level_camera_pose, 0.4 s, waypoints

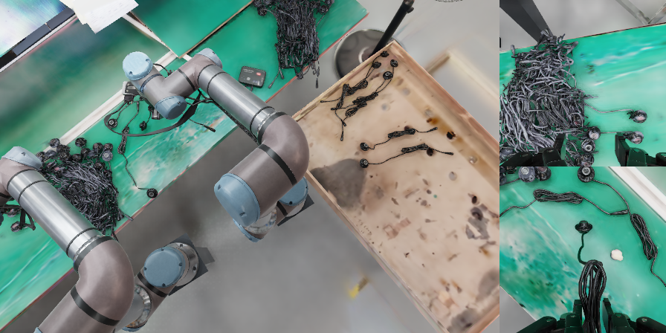R -299 1181 478, 0 100 0, 6 0 100, 24. L -721 1112 145, 0 100 -1, -85 0 -53, 56. Camera 1508, 0 97 23, 100 0 0
R425795370500600500506500600024 L320778286500600499415500447056

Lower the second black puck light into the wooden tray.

R415769369500600500507500600000 L320778286500600500415500447056
